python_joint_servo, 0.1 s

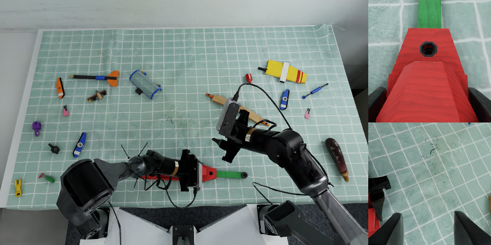R joints 28 64 -58 18 52 -48, 230 -106 250, 39 49 -78, 90 -38 21, 38. L joints -51 106 -40 75 -29 -41, 153 -58 16, -4 -68 -73, -100 5 0, 58. Camera 6 0 928, 36 -1 -93, -2 -100 0
right.servo_j([0.492, 1.113, -1.019, 0.311, 0.914, -0.846])
right.gripper.move(0.038)
left.servo_j([-0.882, 1.857, -0.707, 1.310, -0.501, -0.720])
left.gripper.move(0.058)

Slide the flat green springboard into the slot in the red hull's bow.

right.gripper.move(0.039)
left.servo_j([-0.885, 1.857, -0.707, 1.321, -0.500, -0.732])
left.gripper.move(0.045)
